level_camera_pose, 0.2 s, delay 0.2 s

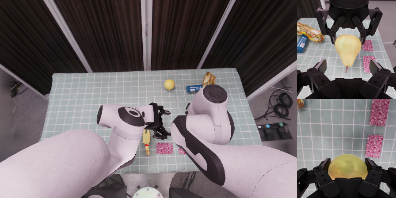R 191 746 206, 0 100 1, 8 1 -100, 67. L 96 717 199, 81 59 7, 8 0 -100, 85. Camera 889, 0 91 41, 100 0 0
R548687302500600501508501400067 L524679300581559507508500400085

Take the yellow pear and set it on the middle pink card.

R548687302500600500508500400027 L525679300582557507509500400085
